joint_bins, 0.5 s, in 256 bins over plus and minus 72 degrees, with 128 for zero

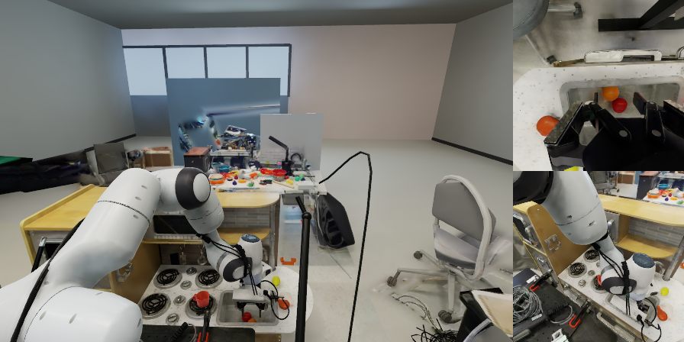R joints -7 56 -15 -109 35 160 -50, 508 -248 30, -3 0 -100, -2 100 0, 65. Camera -281 -329 884, 95 7 -30, 8 -100 0

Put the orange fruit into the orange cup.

128 128 128 127 128 129 128 187
